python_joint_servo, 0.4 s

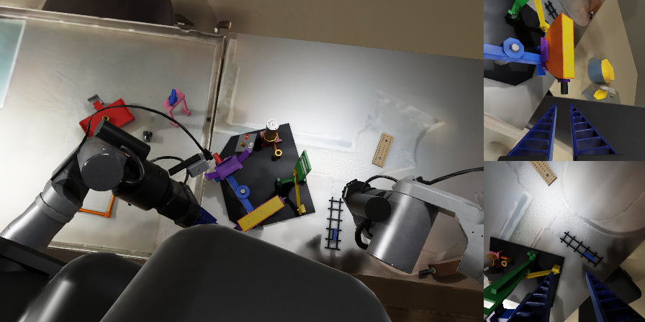R joints -77 -71 92 -127 -57 61 36, 314 -199 177, 25 -2 -97, -63 -77 -15, 46. L joints 9 34 -8 -123 77 81 97, 180 77 175, -2 -78 -63, -43 -56 71, 21. Camera 140 -1 973, 23 9 -97, 35 -94 0
right.servo_j([-1.348, -1.239, 1.605, -2.223, -0.986, 1.069, 0.632])
right.gripper.move(0.046)
left.servo_j([0.150, 0.591, -0.142, -2.139, 1.345, 1.406, 1.699])
left.gripper.move(0.021)

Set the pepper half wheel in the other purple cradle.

right.servo_j([-1.157, -1.407, 1.693, -2.119, -0.733, 0.876, 0.636])
